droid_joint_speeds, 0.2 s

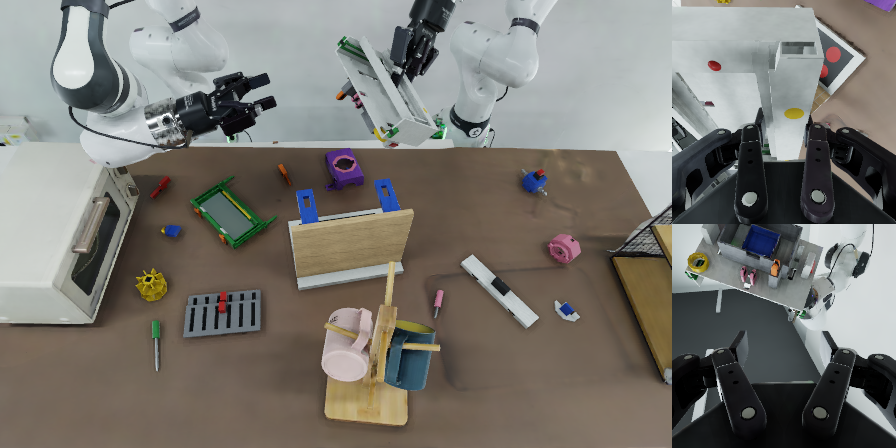R joints -7 -10 5 -139 92 70 53, 380 -138 397, -24 94 23, -97 -24 -2, 66. L joints -55 -48 3 -146 12 138 87, 333 112 377, 51 -37 -78, -48 63 -61, 37. Camera 1031 -35 884, -58 3 -81, 1 100 2

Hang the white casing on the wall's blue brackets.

[0.29, -0.30, 0.22, -0.43, 0.86, 0.35, 0.18, 0.24, -0.38, 0.09, 0.32, 0.03, -0.04, 0.50, 0.47, 1.00]
